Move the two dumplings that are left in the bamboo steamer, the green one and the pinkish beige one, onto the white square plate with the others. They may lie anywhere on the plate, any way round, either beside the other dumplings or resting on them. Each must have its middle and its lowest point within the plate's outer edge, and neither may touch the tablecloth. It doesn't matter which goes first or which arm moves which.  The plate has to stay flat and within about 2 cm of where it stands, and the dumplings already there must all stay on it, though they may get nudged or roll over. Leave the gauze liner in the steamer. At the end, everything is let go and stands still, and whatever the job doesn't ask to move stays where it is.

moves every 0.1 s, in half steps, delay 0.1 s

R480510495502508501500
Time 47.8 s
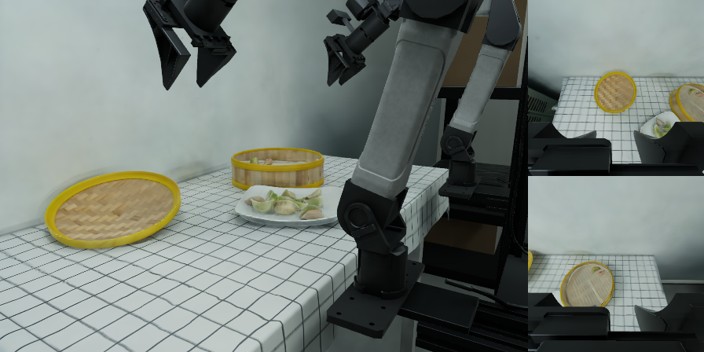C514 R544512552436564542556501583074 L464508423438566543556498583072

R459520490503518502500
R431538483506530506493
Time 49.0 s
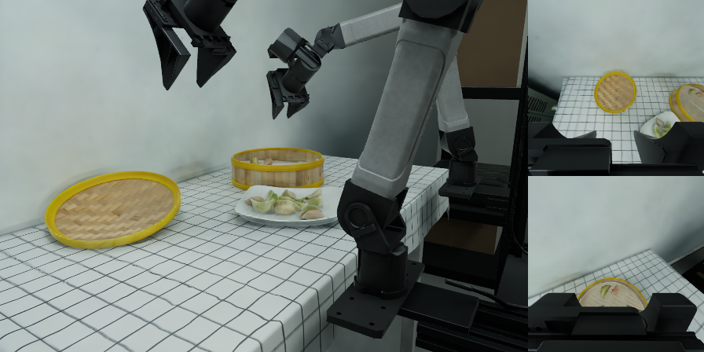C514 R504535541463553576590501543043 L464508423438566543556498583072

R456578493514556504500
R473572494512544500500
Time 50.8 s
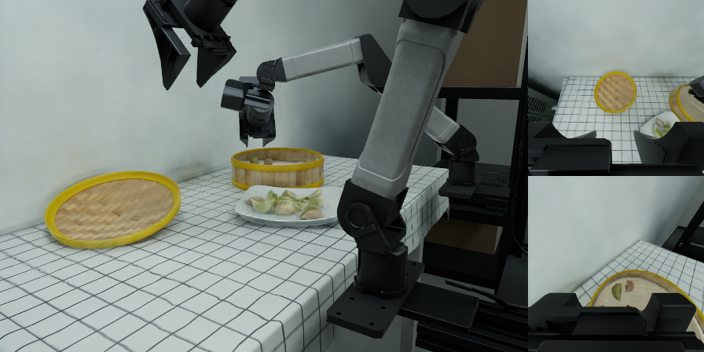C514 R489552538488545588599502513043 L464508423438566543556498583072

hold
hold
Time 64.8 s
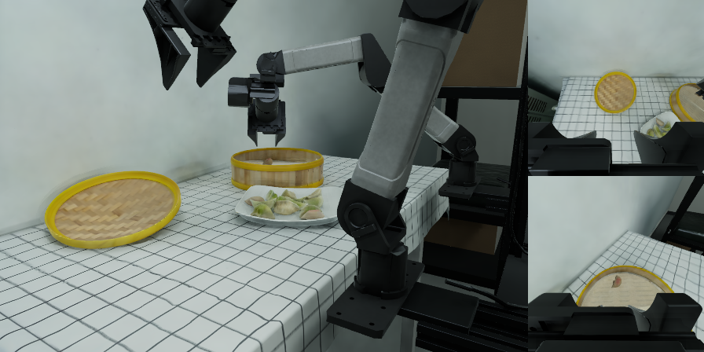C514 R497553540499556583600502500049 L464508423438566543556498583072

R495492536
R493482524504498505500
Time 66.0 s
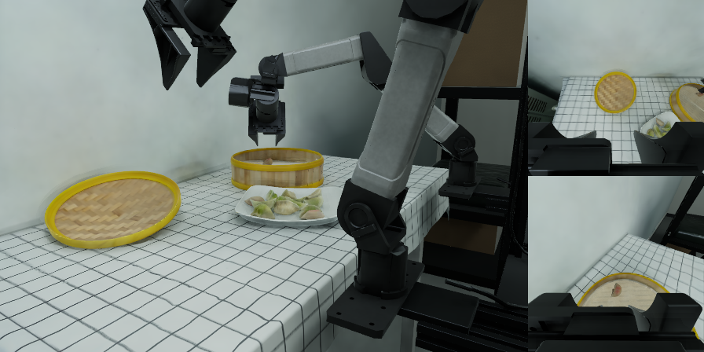C514 R497553546499554584600502500049 L464508423438566543556498583072

R499504497
R499504497
R499504497
R499504497
R501504498
R500504500
R500504500
R501504498
R500512521501498498500
R501518542
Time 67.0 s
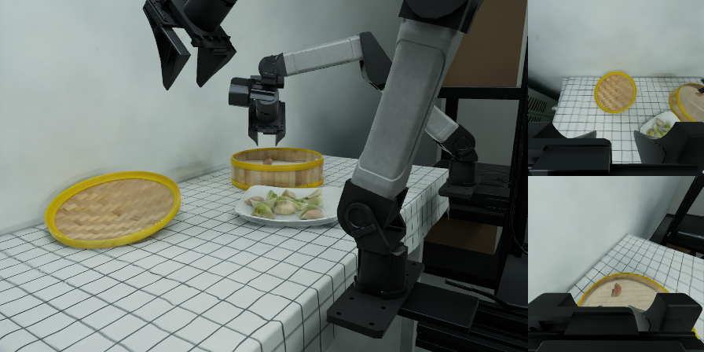C514 R497553546499554584600502500049 L464508423438566543556498583072

R502528557
R500524564501498503500
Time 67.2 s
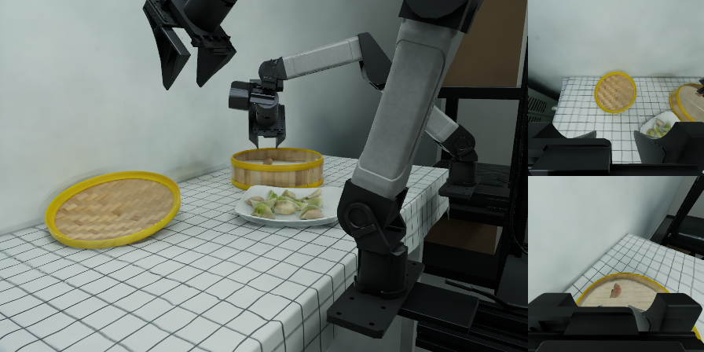C514 R498556548500554584600499500049 L464508423438566543556498583072

R491520555500496507500
R483518541499494509500
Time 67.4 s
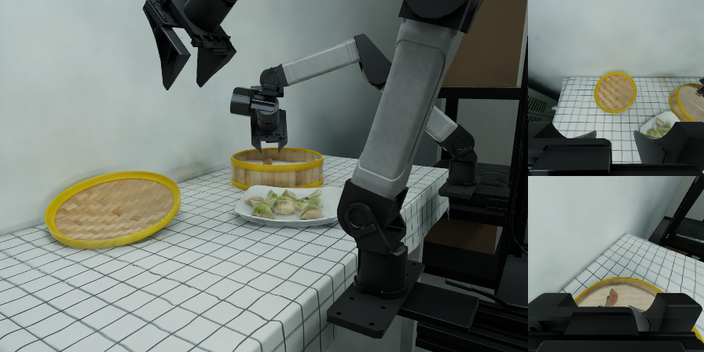C514 R500560554502554584600497499049 L464508423438566543556498583072

R478516526498494511500
R477520519498494511500
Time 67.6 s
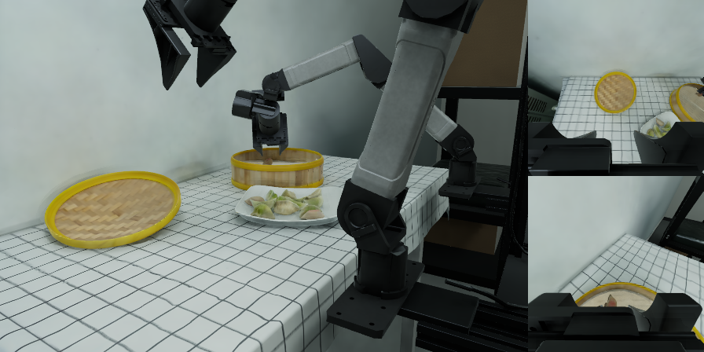C514 R500563558502553585600497499049 L464508423438566543556498583072

R482524511497496510500
R486528508496496507500
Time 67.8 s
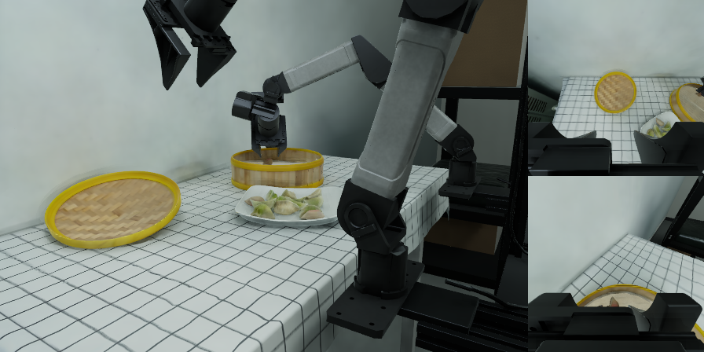C514 R499564559500552585600498501049 L464508423438566543556498583072

R489526507496498507500
R492528507494498506500
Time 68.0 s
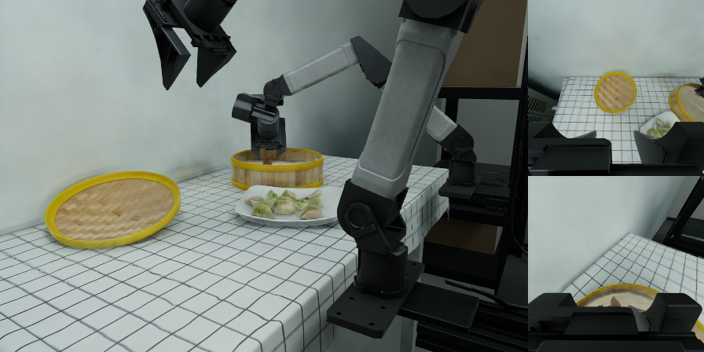C514 R498566560499552585600500501049 L464508423438566543556498583072

R494528503495498504500
R495528501495498501500
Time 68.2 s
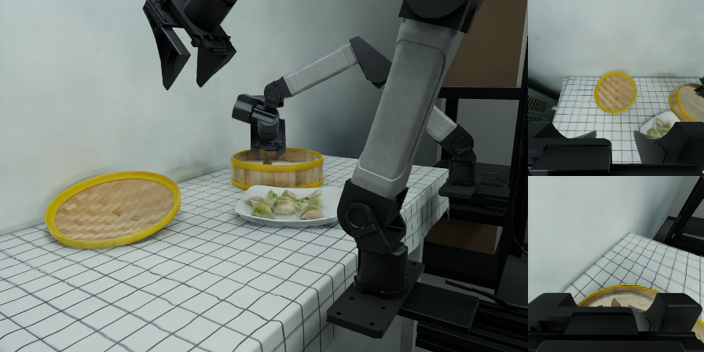C514 R498567561499552585600501501049 L464508423438566543556498583072

R494524499495498501500
R495522497495498501500
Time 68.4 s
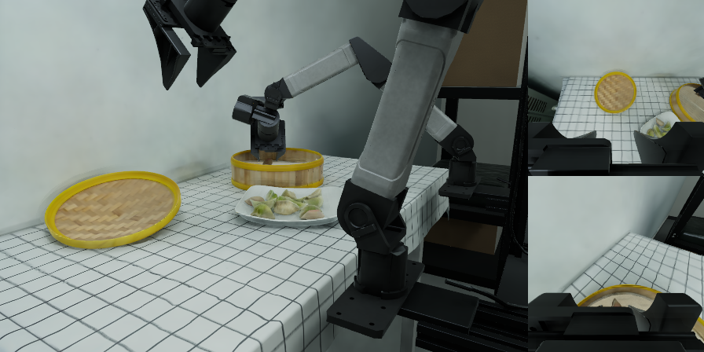C514 R498567561498552585600502501049 L464508423438566543556498583072

R497522498494498499500
R499522497494498499500
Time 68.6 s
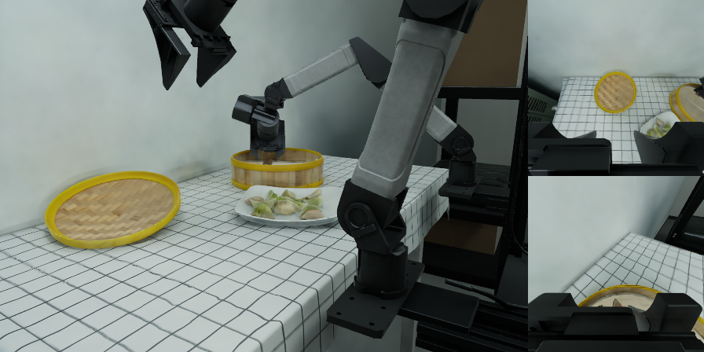C514 R497567561498552586600502501049 L464508423438566543556498583072

R499522497494498499500
R499522497494498499500
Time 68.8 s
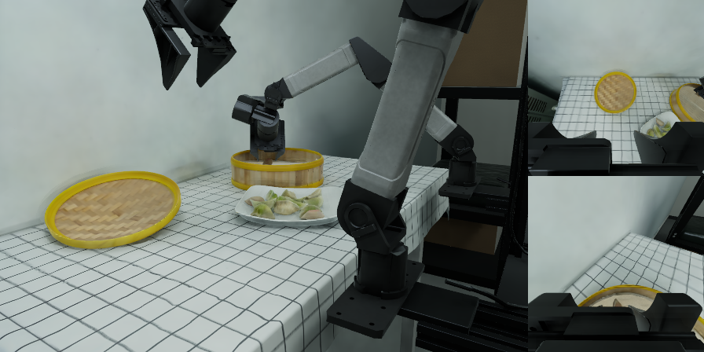C514 R497567561498552585600502501049 L464508423438566543556498583072

R501522498
R503520499
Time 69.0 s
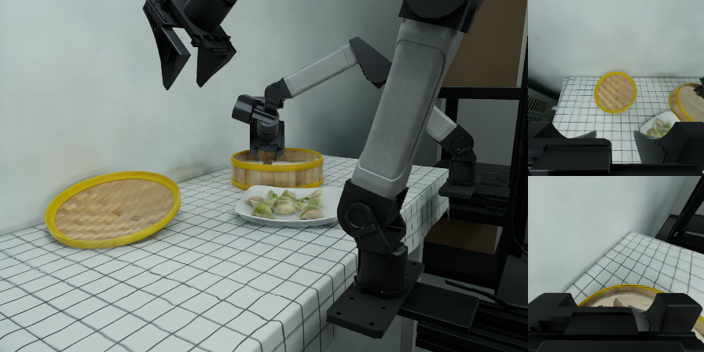C514 R497568561497553585600503502049 L464508423438566543556498583072

R503516499
R501512498
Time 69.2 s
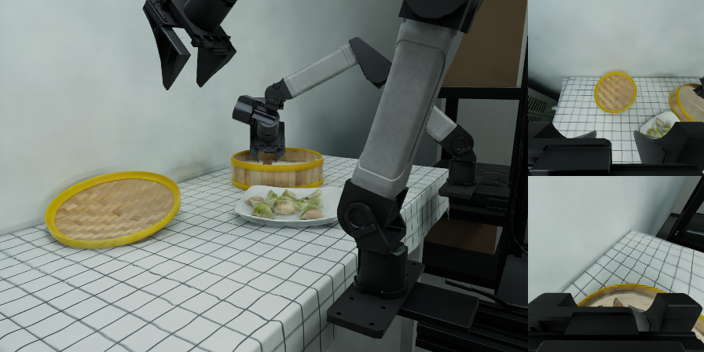C514 R497568561497554584600503502049 L464508423438566543556498583072

R501510498
R501506498
